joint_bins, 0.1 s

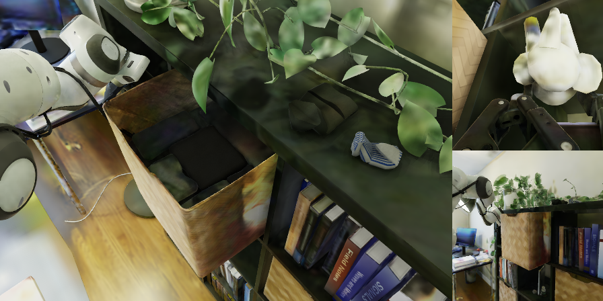R joints 32 35 7 -83 -46 119 89, 669 353 103, 46 -37 -81, 51 85 -10, 55. Camera 305 -297 778, 43 49 -76, 75 -66 0

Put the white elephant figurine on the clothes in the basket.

130 124 129 124 128 127 131 44
